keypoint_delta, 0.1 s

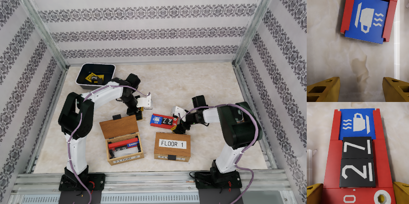R 84 876 455, -75 64 16, 21 0 98, 70. L -89 838 492, 38 92 -8, -2 -8 -100, 44. Camera 893, -2 83 56, 100 3 0

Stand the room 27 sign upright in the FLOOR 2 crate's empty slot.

R500470506505504513511513489 L492459508540481502512495507
